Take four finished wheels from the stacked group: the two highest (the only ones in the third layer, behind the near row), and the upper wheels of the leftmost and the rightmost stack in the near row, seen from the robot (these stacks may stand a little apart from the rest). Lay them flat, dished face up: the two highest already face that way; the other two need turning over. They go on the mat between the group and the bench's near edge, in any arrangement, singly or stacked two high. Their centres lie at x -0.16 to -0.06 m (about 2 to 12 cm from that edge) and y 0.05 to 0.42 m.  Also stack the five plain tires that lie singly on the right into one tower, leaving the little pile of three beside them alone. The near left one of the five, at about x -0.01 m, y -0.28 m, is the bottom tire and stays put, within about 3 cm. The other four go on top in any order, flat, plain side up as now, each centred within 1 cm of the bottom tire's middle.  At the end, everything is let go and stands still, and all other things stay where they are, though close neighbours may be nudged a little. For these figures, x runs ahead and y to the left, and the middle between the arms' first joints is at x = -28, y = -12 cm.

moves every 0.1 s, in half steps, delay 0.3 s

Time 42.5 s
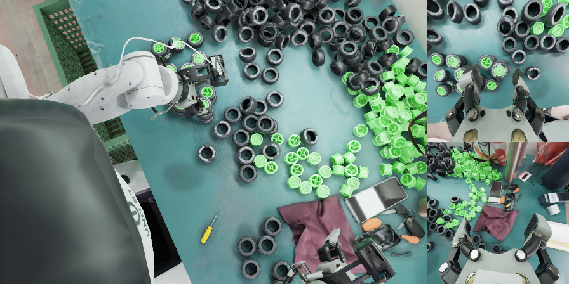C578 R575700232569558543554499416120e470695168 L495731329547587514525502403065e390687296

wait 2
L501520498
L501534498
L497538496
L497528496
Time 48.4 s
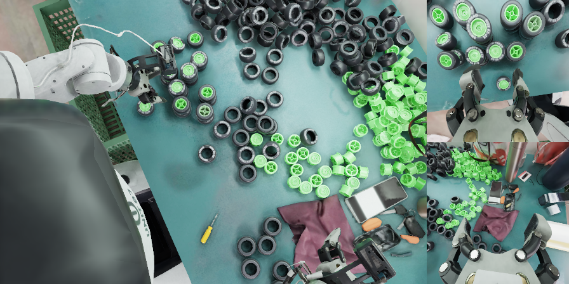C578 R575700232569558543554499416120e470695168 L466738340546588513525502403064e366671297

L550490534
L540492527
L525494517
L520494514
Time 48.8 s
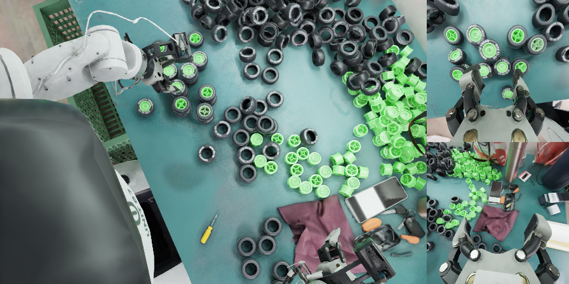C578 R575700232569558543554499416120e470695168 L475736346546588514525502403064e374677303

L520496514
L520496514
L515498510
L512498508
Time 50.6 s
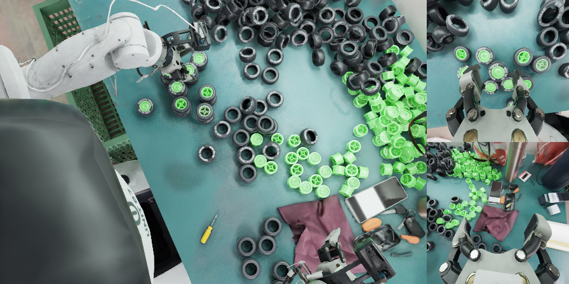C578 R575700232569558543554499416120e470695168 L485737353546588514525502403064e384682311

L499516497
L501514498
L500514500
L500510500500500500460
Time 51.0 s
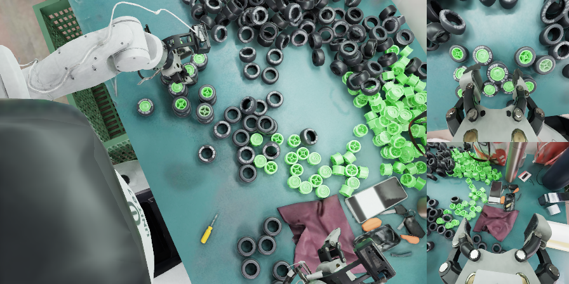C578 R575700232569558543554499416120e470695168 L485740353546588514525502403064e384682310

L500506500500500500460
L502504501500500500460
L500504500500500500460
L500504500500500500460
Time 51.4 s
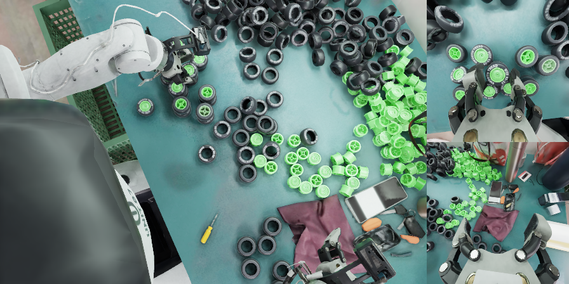C578 R575700232569558543554499416120e470695168 L485742353546588514525502403051e384682310

hold
L483476498
L466450496
L445466499
L431498499
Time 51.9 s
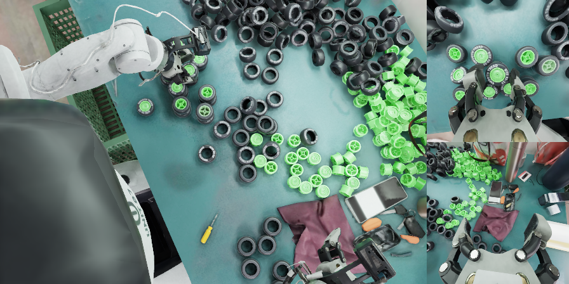C578 R575700232569558543554499416120e470695168 L485743353546588514525502403051e384682310

L421514496
L445510497
L445510497
L437512496
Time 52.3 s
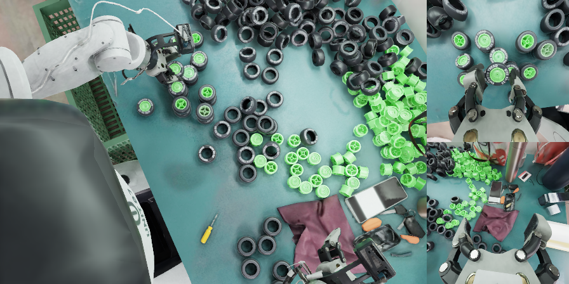C578 R575700232569558543554499416120e470695168 L474738352547587514524502403051e375677306

L422516495
L443512498
L446520500
L445526499
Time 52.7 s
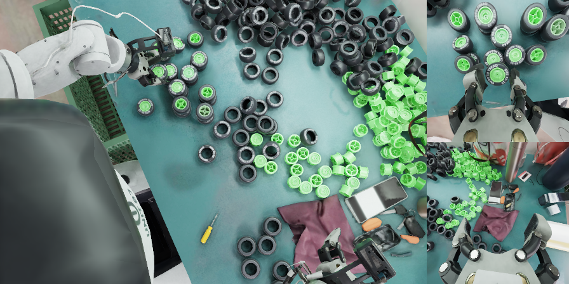C578 R575700232569558543554499416120e470695168 L464740351547587514524502403051e368672301

L439530496
L450524497
L469514500
L481518502
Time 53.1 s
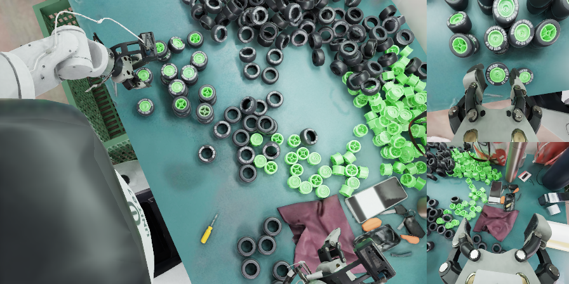C578 R575700232569558543554499416120e470695168 L452744350547587514524502403051e362666296

L489522504
L491524500
L496520498
L496516498
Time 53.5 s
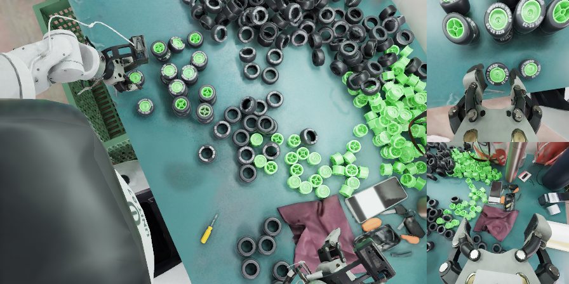C578 R575700232569558543554499416120e470695168 L446748350546588514525502403051e360663295

L496514498
L496514498
L496514498
L498510499
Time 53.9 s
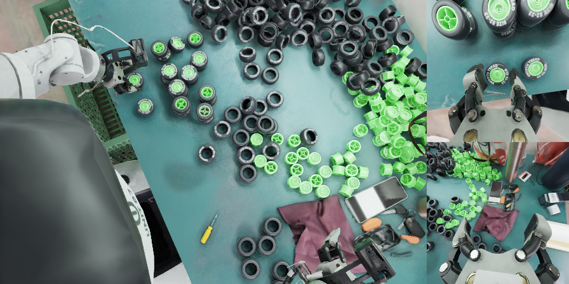C578 R575700232569558543554499416120e470695168 L445752350546588514525502403051e361664295

L500506500500500500514
L500502500500500500514
L500502500500500500512
hold
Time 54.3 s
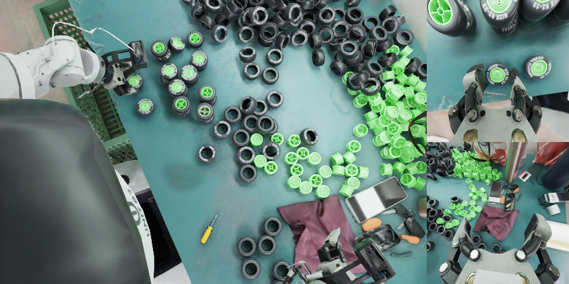C578 R575700232569558543554499416120e470695168 L445754350546588514525502403051e361665295

hold
hold
L503470504502500496500
L504438506501500494500
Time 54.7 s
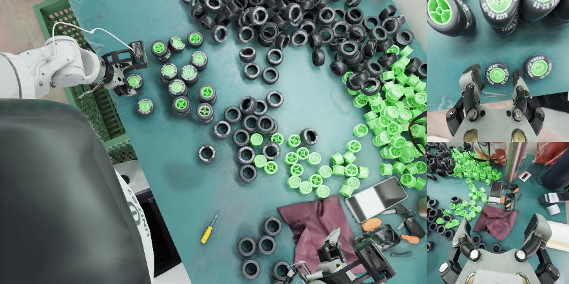C578 R575700232569558543554499416120e470695168 L445754350546588514525502403064e361664294

L510438521507500481500
L514454534514500471500
L512480535513498469500
L509496536513498469500
L511502537512498468500
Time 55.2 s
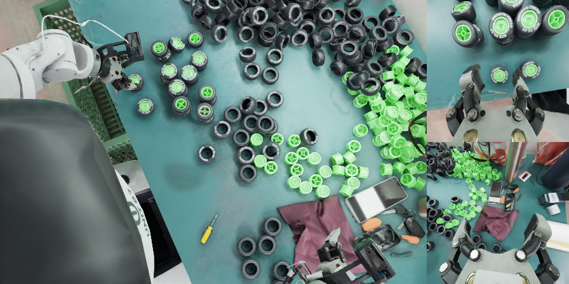C578 R575700232569558543554499416120e470695168 L447745351553584515525502403064e359662293

L513502538513498466500
L514502538514498467500
L513504531511498470500
L508504520506500483500
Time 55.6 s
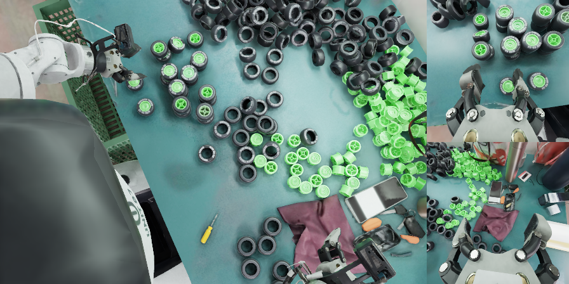C578 R575700232569558543554499416120e470695168 L451741359574563524526506404064e360663292

L507504517504500487500
L511498519506500483500
L509502518508500484500
L508502515506500487500
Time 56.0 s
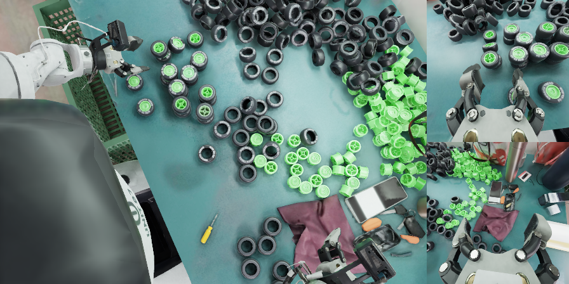C578 R575700232569558543554499416120e470695168 L453741365584547529528508404064e363668294

L504502511502500492500
L504500511504500493500
L505500512504500491500
L507500513504498488500
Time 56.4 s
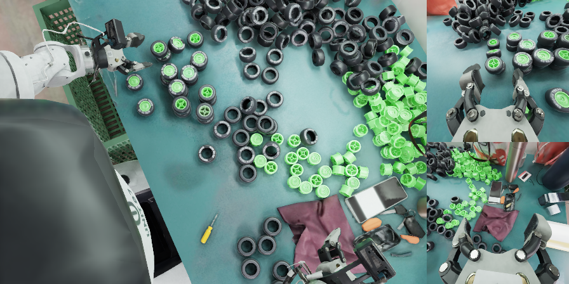C578 R575700232569558543554499416120e470695168 L455741368588536531529509405064e366671296

L505502512503500490500
L504502506
hold
hold
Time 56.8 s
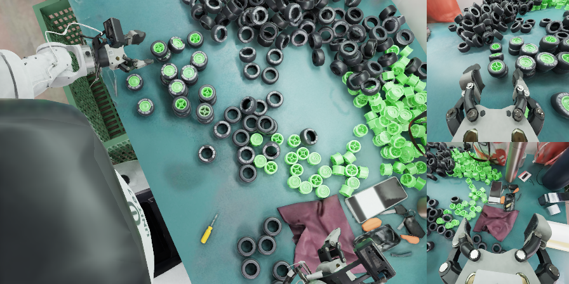C578 R575700232569558543554499416120e470695168 L456741370590529532530509405064e368672298

hold
L510514503
L517526506
L519526507
L514520507
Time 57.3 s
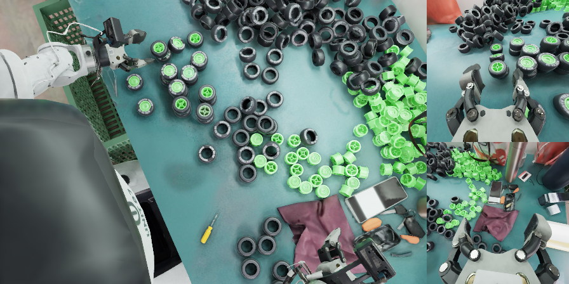C578 R575700232569558543554499416120e470695168 L456742370591528531530509405064e369674300

L509512504
L509506504
L511502505
L513502506
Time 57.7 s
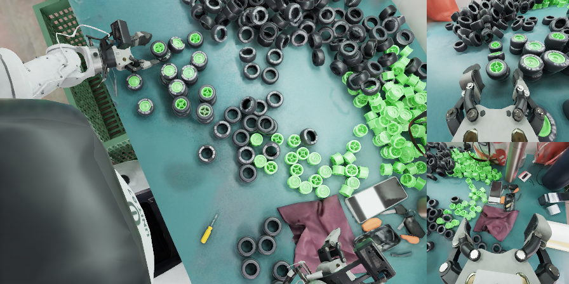C578 R575700232569558543554499416120e470695168 L459746371591528531530509405064e373676302

L513504506
L513504506
L511504505
L507502504502498501460
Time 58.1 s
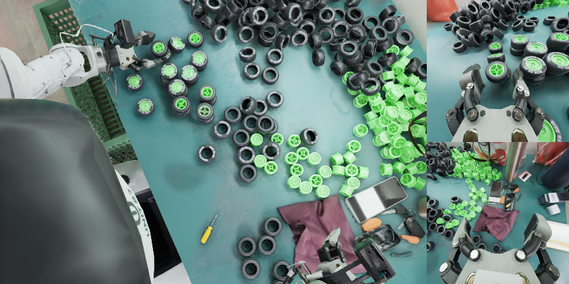C578 R575700232569558543554499416120e470695168 L462747372591527531530509405064e374677303

L504502502502498501460
L501500498500500500460
L501500498500500500460
L501500498500500500460
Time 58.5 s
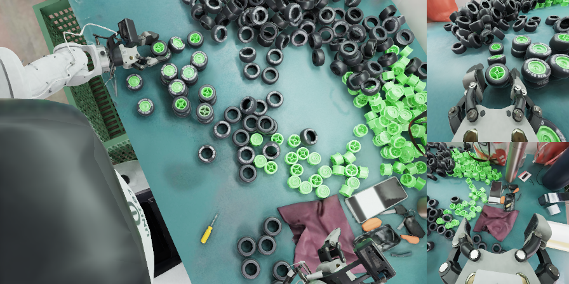C578 R575700232569558543554499416120e470695168 L463747373591528532531510405052e376678303

hold
L490472497497500501490
L479446494496498500490
L453450495485492499490
L437470491470488501490
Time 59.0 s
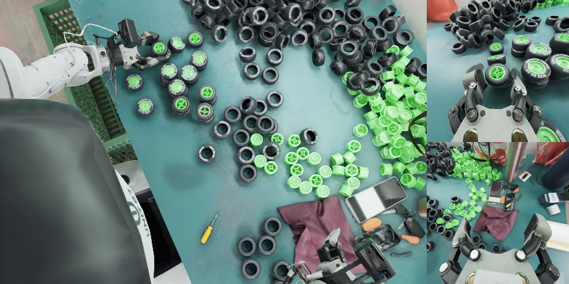C578 R575700232569558543554499416120e470695168 L464747373591528532531510405052e376678303

L432482493468488502490
L433484496468488502490
L433486496468486502490
L434486494468486502490
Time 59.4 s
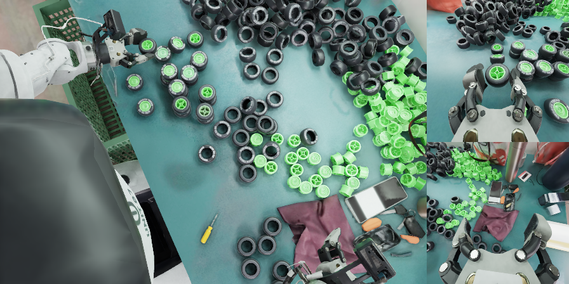C578 R575700232569558543554499416120e470695168 L455739371589533532536494407052e367672297

L436488493470488501490
L440488495472490502490e464452504
L462492499445476488490e469458518
L486500497420462476490
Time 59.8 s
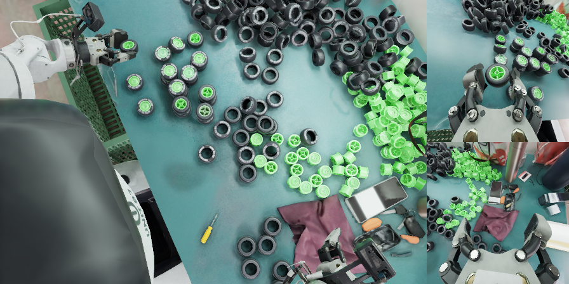C578 R575700232569558543554499416120e470695168 L442737370586541531544472415052e362665292

L499504493410458471490
L499504493406456469490
L498502495402456467490
L499502493402456467490
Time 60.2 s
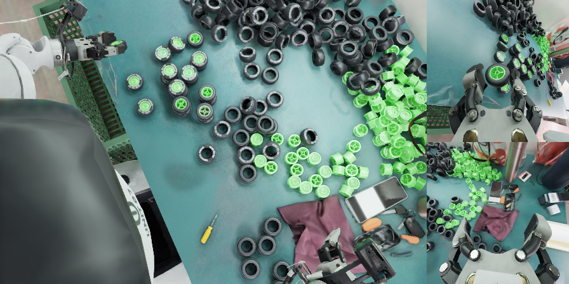C578 R575700232569558543554499416120e470695168 L436735370585544530553436445052e357659295

L498502495404456468490
L497502496411458469490e509514482
L498502499414458471490e513520475
L499498506414456471490
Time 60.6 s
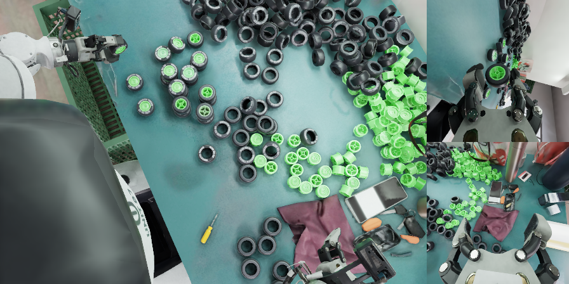C578 R575700232569558543554499416120e470695168 L436736370586543528540410518052e356657297

L500496504415456469490
L499496506415456469490
L495510502439468479490
L488520501466482487490e519522485
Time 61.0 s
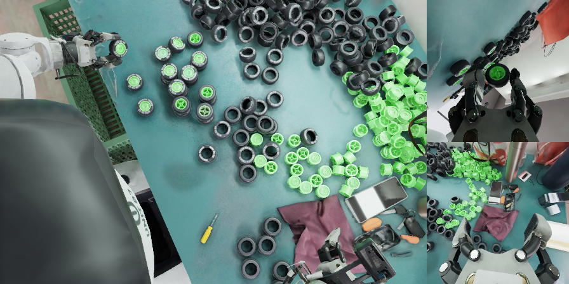C578 R575700232569558543554499416120e470695168 L436737368587542527506439579052e358660294

L485528499471484490490
L486528502471482490490
L485530499471484490490
L485532499471484490490
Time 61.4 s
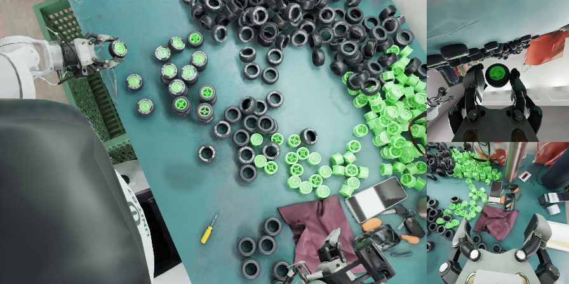C578 R575700232569558543554499416120e470695168 L435739367587541527481477595052e361664290

L488520501482490496490
L495516502494496499490
L494518504
L497520501e499500520
